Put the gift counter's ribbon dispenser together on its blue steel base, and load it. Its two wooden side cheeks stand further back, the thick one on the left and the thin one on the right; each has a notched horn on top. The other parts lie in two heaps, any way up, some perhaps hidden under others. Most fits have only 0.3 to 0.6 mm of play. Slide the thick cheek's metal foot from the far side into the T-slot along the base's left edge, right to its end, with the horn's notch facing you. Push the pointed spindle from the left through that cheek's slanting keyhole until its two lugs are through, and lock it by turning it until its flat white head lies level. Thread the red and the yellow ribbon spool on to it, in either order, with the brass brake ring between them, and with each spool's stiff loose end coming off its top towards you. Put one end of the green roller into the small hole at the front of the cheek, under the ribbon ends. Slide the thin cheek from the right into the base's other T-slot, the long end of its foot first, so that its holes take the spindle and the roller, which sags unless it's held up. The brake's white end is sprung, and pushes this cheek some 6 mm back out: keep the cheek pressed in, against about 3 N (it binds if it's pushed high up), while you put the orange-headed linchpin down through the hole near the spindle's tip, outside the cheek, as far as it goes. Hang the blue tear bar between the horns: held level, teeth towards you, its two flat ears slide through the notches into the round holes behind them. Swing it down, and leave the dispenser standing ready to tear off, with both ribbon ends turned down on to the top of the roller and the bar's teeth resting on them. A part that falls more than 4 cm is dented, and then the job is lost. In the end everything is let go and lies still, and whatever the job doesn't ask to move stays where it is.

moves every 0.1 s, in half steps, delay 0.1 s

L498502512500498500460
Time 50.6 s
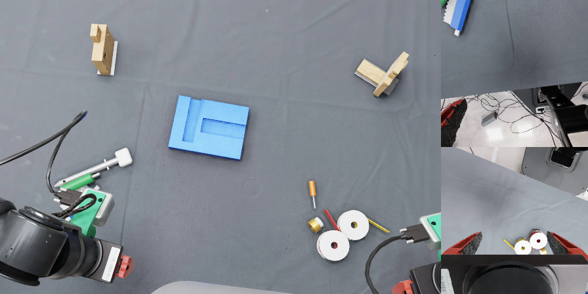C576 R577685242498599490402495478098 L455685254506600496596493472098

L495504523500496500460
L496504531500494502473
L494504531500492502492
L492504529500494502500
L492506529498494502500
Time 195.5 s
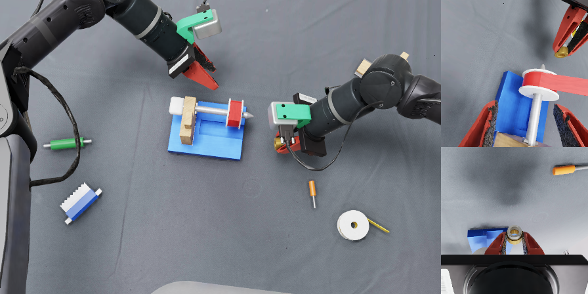C576 R528717305441579482505481402024 L499703331566566465510445417046

R483496522498510500490
R486496518498508500490
R486498518498506500490
R486498516498506502490
R486498516498506502490
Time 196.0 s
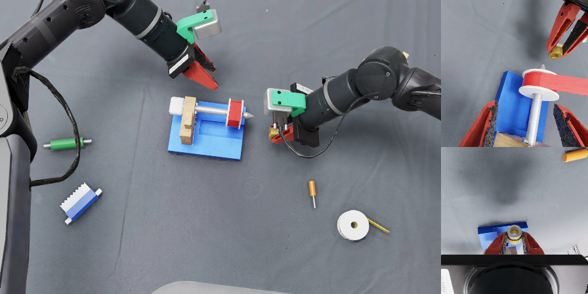C576 R526716309440578484498479402024 L499703331566566465510445417046

R488498514498506500490
R490498513
R489496512500504500490
R489496512498504500490
R491498511500504502490
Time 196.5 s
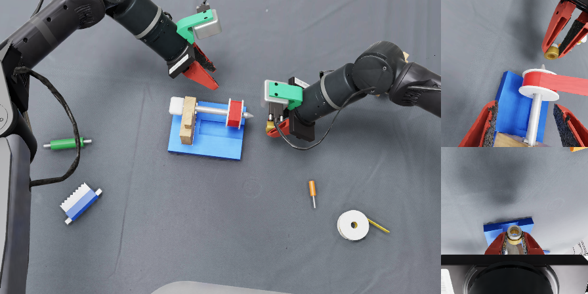C576 R525716312439578486493477403024 L499703331566566465510445417046

R491498509
R491498507500504500490
R491500507
R491498507
R493498507500502502490
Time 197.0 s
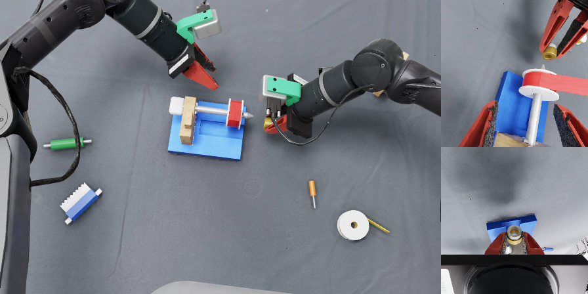C576 R524716313438578487490476403024 L499703331566566465510445417046

R493498509
R493500507500502500490
R493500507
R493500507500502500490
R493498507
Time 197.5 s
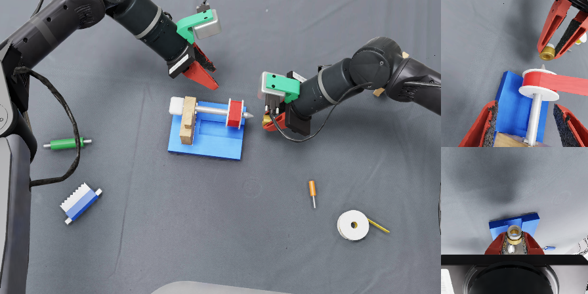C576 R523716315438577487489475404024 L499703331566566465510445417046

R493498507500502500490
R491498507500502500490
R491498507498504500490
R493498505
R494498503
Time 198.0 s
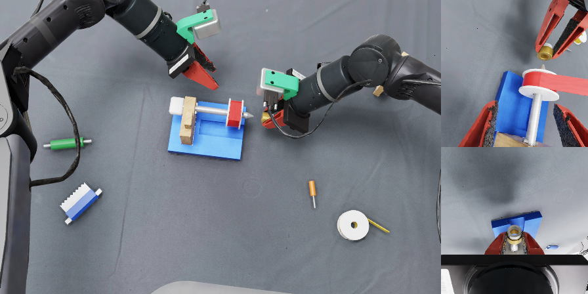C576 R523715316438577488487474404024 L499703331566566465510445417046

R494498503
R494500501
R496500503
hold
hold
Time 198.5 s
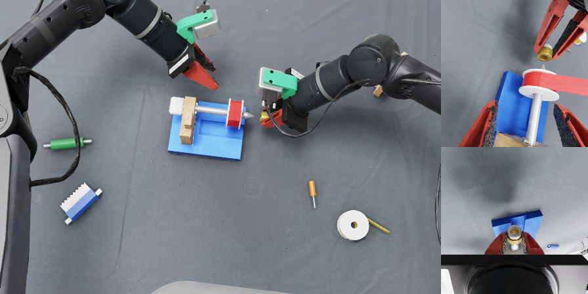C576 R522715316438577488486474404024 L499703331566566465510445417046

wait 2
R488496502
R480494503
R480494503500498502490
R480496503
R480498503
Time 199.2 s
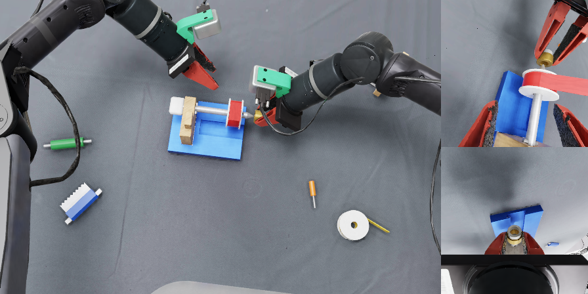C576 R519714316437577488487474404024 L499703331566566465510445417046

R480500503
R482500504
R484500504
R484500502
R484498502
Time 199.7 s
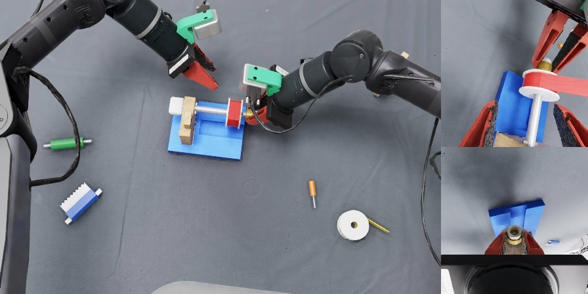C576 R515714317437577487487474404024 L499703331566566465510445417046

R486498502
R488500504
R490500503
R492500501
R492498501
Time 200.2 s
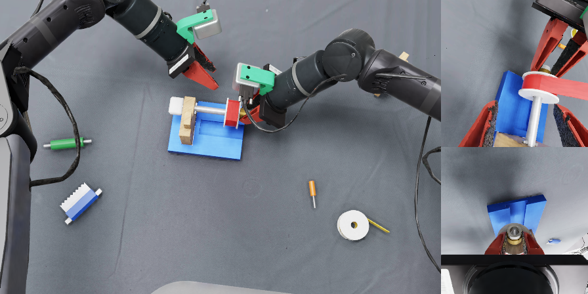C576 R512714317437577487487474404024 L499703331566566465510445417046

R492500501
R492500503
R492500503
R492498501
R492498501
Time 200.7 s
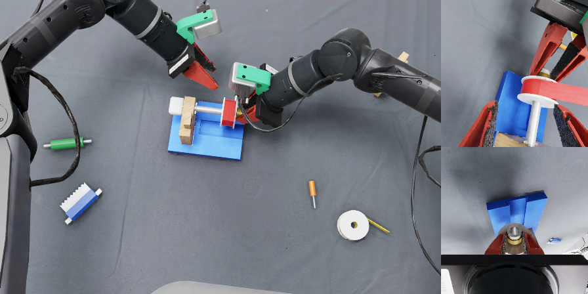C576 R511714318437577487487474404024 L499703331566566465510445417046

R494500501
R494500501
R494500503
R492500503
R492498501
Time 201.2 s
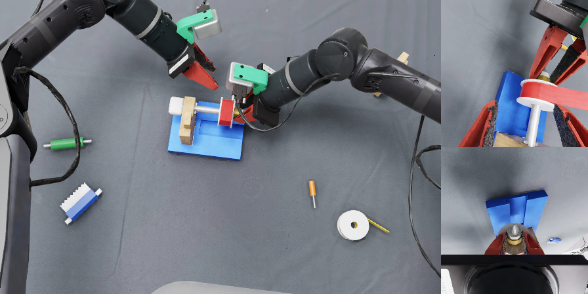C576 R510714318437577487487474404024 L499703331566566465510445417046

R492498501
R494500501
R494500501
R496500503
hold
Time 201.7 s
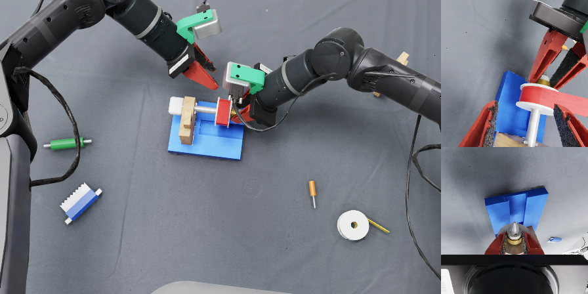C576 R509714318437577487487474404024 L499703331566566465510445417046

hold
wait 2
R500498500502500500515
R500498500500500500515
R500500500500500500512
hold
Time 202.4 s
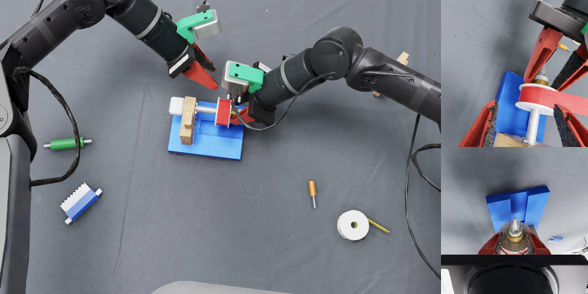C576 R508714318437577488487474404036 L499703331566566465510445417046

hold
hold
hold
R510494497500498500535
R520486497500498500535
R528484496500498500521
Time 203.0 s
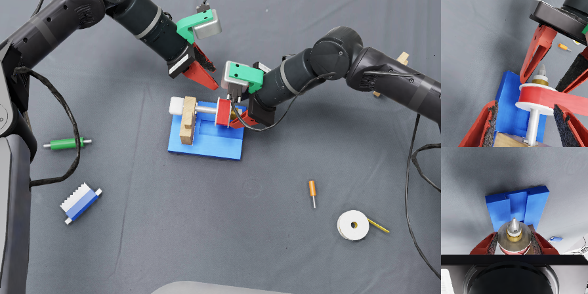C576 R508713318437577488488474404059 L499703331566566465510445417046

R534482501500498500500
R534482501
R531490494502494500500
R528498484504490499500
R528504480504490499500
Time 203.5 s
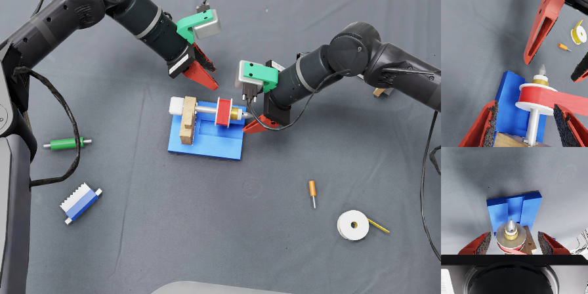C576 R514710317437577486492475403071 L499703331566566465510445417046

R530506480504490499500
R530506480504490499500
R529510478504490499500
R522508485502494500500
R522508485500494500500
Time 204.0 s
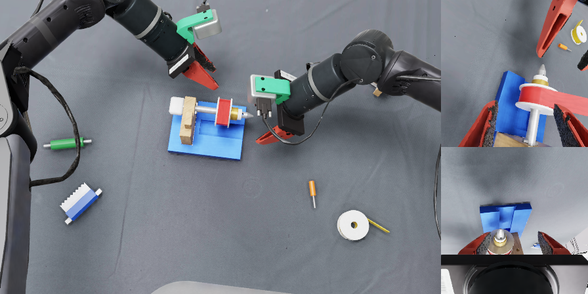C576 R519710312439577483500479402071 L499703331566566465510445417046

R524506481502490502500
R527508476502490502500
R529508476502492500500
R529508478502490500500
R529508478504490499500
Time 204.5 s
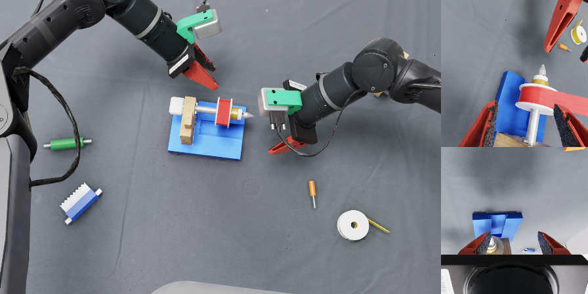C576 R524711307440577480509482402071 L499703331566566465510445417046

R524508483502494500500
R524508481502492502500
R525506478502490502500
R529508476502490500500
R529506478502492500500
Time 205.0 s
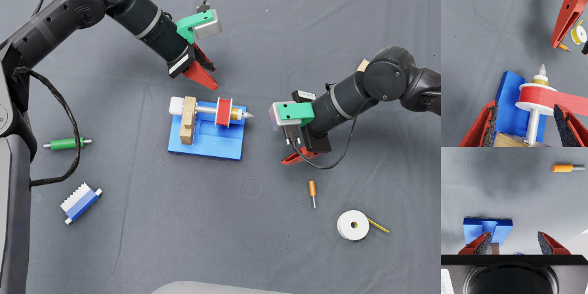C576 R529712303441577477518485403071 L499703331566566465510445417046

R529508478502492500500
R529508476502490502500
R527508476502492502500
R527508478502492500500
R527506478502492500500
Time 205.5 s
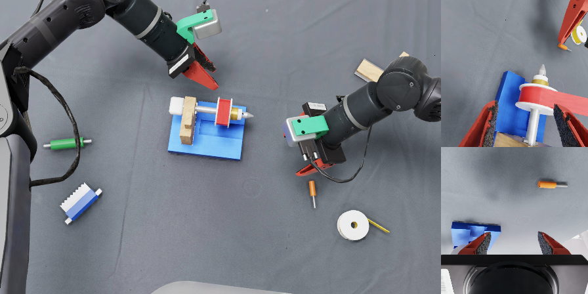C576 R535713298442577475526488404071 L499703331566566465510445417046

R527506478502492502500
R529508476502492502500
R529508476500492500500
R529506476502492500500
R527506476502492502500
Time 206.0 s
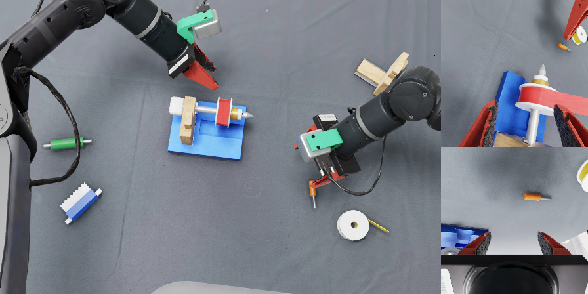C576 R540714293443577472533490406071 L499703331566566465510445417046

R522506483500494500500
R522508483500494500500
R522506481502492502500
R527506476502492502500
R529506476502494500500
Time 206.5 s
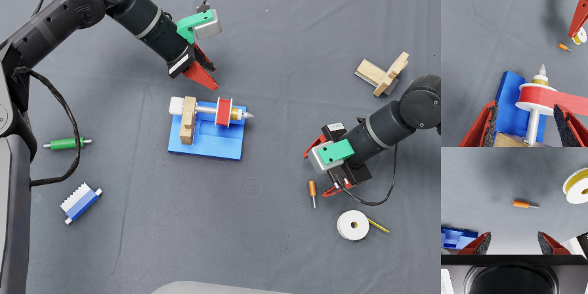C576 R545715289444577470540493409071 L499703331566566465510445417046

R529506476500494500500
R527508476502492502500
R527508476502492502500
R520506483
R520506483500496500500
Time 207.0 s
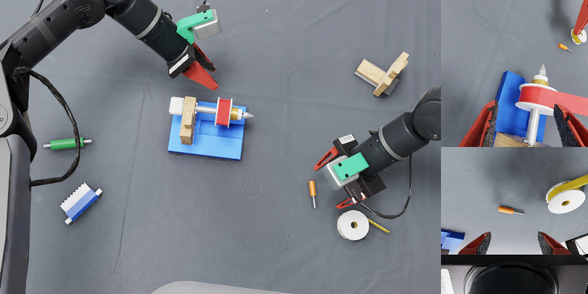C576 R550716284445577468546495411071 L499703331566566465510445417046

R523504479500492500500
R527506474500492500500
R527506476502494502500
R527506476502494502500
R527506478500494500500
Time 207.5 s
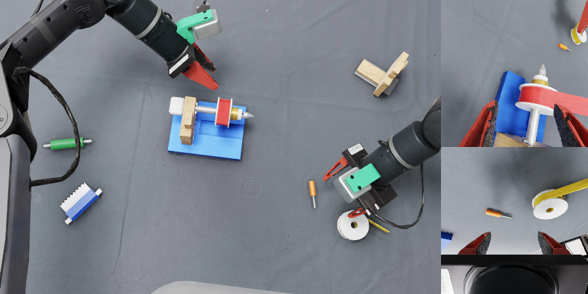C576 R554717279447577465552497414071 L499703331566566465510445417046

R524506481500494500500
R520506481500494502500
R520506481
R518506483500498500500
R516504486500496500500
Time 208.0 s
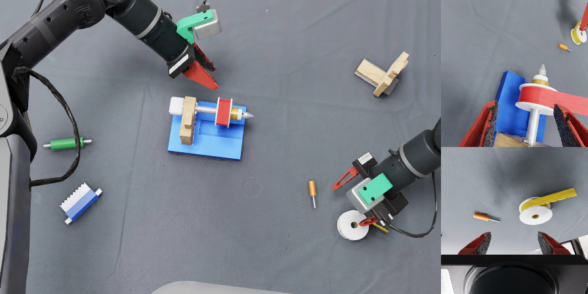C576 R559718275448577464556499417071 L499703331566566465510445417046

R514504486
R515504488500498500500
R515504488500496500500
R513502488
R511502488
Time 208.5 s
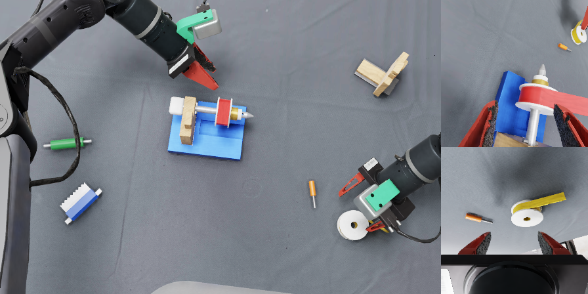C576 R561719273448577462558499419071 L499703331566566465510445417046

R511502490500498500500
R509504491
R509504491
R509504491
R509502493500498500500
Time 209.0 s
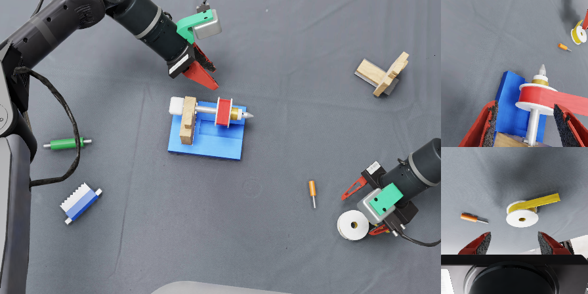C576 R563719272449577462559500419071 L499703331566566465510445417046

R507502493
R507502493
R507502493
R509502493500498500500
R509504493
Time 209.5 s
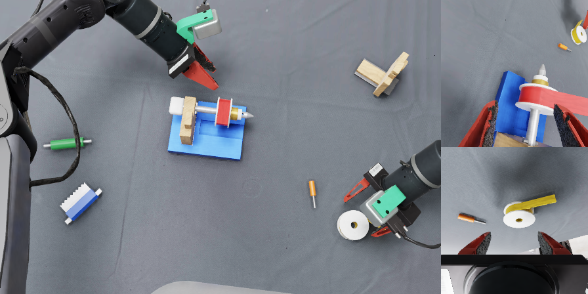C576 R564719271449577462560500420071 L499703331566566465510445417046

R507504493
R507502493
R507502493500498500500
R509502493
R507502493
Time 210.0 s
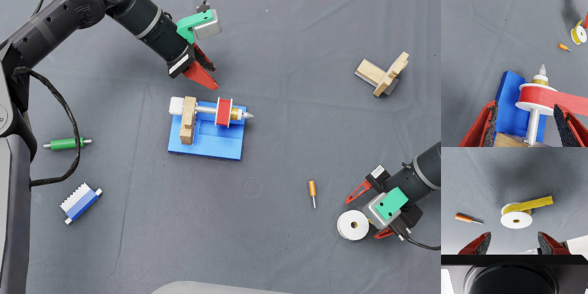C576 R565719270449577461561500421071 L499703331566566465510445417046

R505502493
R503502496
R503502496
R504502497
R504502497
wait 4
R496512497500498500500
R491522495500496500500
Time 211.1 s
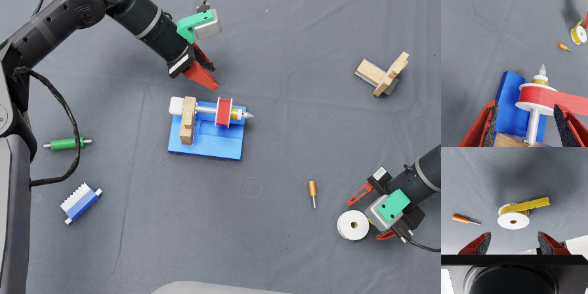C576 R565720269449577461561500421071 L499703331566566465510445417046

R487528494500496502500
R483528496500496502500
R486522498
R488520500
R488520500
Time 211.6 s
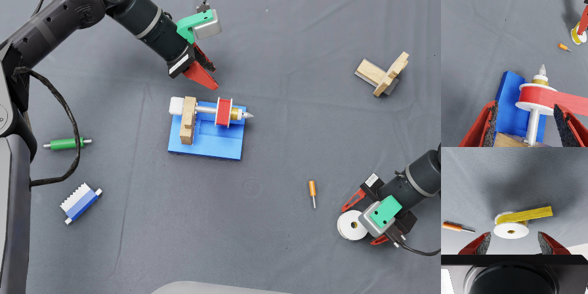C576 R564725267450577459564500423071 L499703331566566465510445417046

R488520498
R488518498
R492510499
R494504503
R495502505
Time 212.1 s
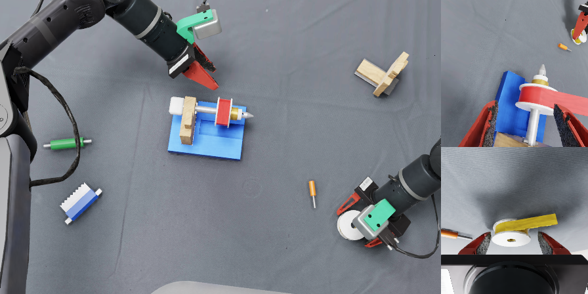C576 R563729266450577459564500423071 L499703331566566465510445417046

R495500505
R494500503502498500460
R494500503502498500460
R496500503500500500460
R498500502500500500460
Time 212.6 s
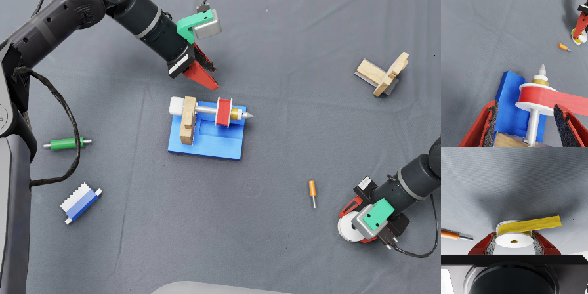C576 R562729267451577459564500423053 L499703331566566465510445417046

R498498500500500500460
R500498500500500500460
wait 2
R502488500
R502476500
R502468502
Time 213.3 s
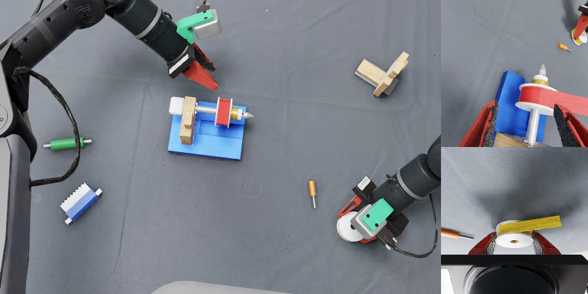C576 R562729267451577459564501424053 L499703331566566465510445417046

R506466503
R508466501
R506474501
R506486499
R504494499
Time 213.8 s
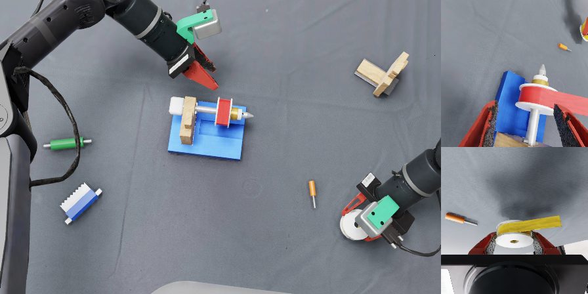C576 R562722267451577459565501424053 L499703331566566465510445417046

R504496499
R504496499
R504496499
R504498499
hold
R490500497
R477500493
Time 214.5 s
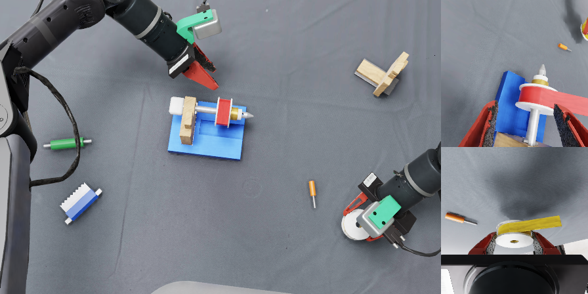C576 R562722267451577459564501423053 L499703331566566465510445417046

R469502492
R465502493
R463504493
R464504491
R475504491
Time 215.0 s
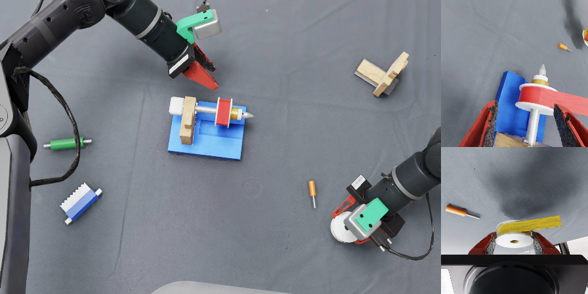C576 R557721266451577460564500423053 L499703331566566465510445417046

R475504493
R471504494
R462504491
R462502489
R462502489
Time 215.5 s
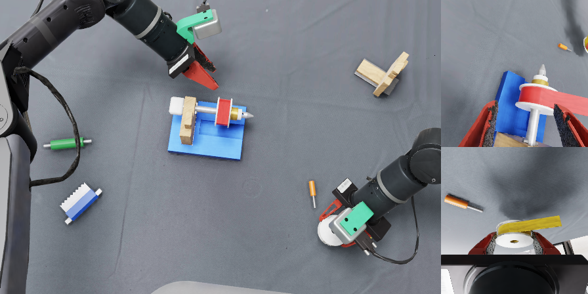C576 R551722265451577460564500423053 L499703331566566465510445417046

R464504491
R467504492
R466502490502500500490
R464502491
R464502489500500502490
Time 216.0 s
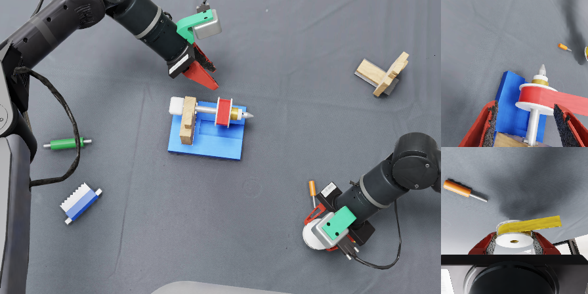C576 R544722263451578460563500422053 L499703331566566465510445417046

R464504491
R466504490
R469502492
R473502492500500502490
R475502493
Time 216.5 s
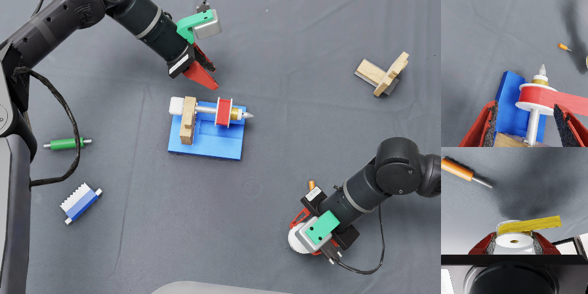C576 R538722262451578461562500422053 L499703331566566465510445417046

R481508492
R483512494
R485514496
R486514498498502502490
R488512500
